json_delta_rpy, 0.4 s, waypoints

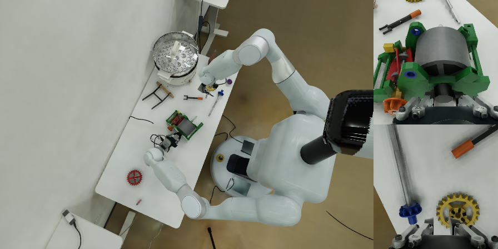R 431 -380 79, -14 -26 -95, 95 -32 -6, 25. L 527 15 51, -22 -67 -71, -93 37 -7, 28. Camera 390 213 1336, 9 -21 -97, -93 -37 0

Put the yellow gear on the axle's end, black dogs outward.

{"right": {"position": {"x": 22.0, "y": -18.0, "z": 6.7}, "rotation": {"roll": 1.0, "pitch": -3.5, "yaw": -3.8}, "grip": 0.29}, "left": {"position": {"x": -0.1, "y": -0.1, "z": 0.0}, "grip": 0.00}}
